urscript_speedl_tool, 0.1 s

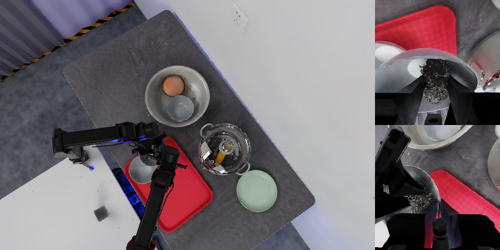R -102 1118 108, -7 89 46, 94 22 -27, 5. L -150 1143 135, 38 89 -26, 88 -25 40, 35. Camera 1300, -1 98 22, 100 1 0

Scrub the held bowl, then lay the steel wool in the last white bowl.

speedl(in_tool([0.004, 0.009, -0.002, -0.02, 0.02, 0.00]), a=5) # right
rq_move(255) # right
speedl(in_tool([0.074, -0.036, -0.073, 0.34, 0.81, -0.02]), a=5) # left
rq_move(255) # left
